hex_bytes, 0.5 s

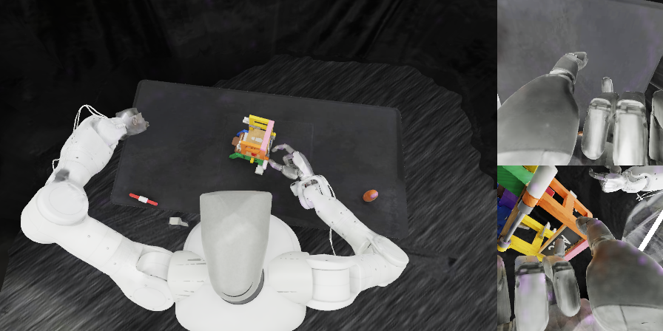R 83 1117 383, -94 18 30, -31 0 -95, 32, tips -46 -75 199, -44 -114 199, -24 -78 98, -3 -82 92, 18 -87 80. L -435 1055 474, -39 86 34, 72 5 69, 38, tips -47 70 198, -46 117 199, -25 75 101, -5 78 96, 15 80 86. Camera 1288, -1 96 30, 100 1 0

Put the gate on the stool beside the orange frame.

800800800800800800A378008008008008008008008008008008008008008008007D96C38A58817767679C5800800800800800800800800800800800800800800800
